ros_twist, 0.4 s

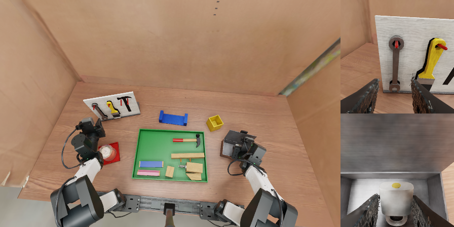R 320 -374 48, 61 -12 -78, -19 -98 0, 38. L 367 433 179, 94 28 -19, 29 -96 1, 43. Camera 62 10 881, 48 3 -87, 8 -100 1

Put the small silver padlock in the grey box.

right_twist: {linear: {x: -0.002, y: -0.001, z: 0.000}, angular: {x: 0.00, y: 0.00, z: 0.00}}
right_gripper: {position: 0.000}
left_twist: {linear: {x: 0.000, y: 0.000, z: 0.000}, angular: {x: 0.00, y: 0.00, z: 0.00}}
left_gripper: {position: 0.044}
